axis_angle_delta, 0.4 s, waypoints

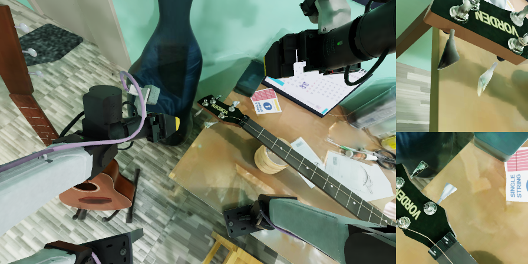R 277 -277 309, 50 0 -87, -1 -100 0, 94. L 291 -28 116, 26 -87 -41, -55 -49 68, 32. Camera 60 -3 564, 38 -18 -91, -21 -97 10

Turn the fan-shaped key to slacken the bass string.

left position: -0.1 -4.8 -2.2; rotation: -0.81 -0.30 -0.51 16.6; gripper: 3.1
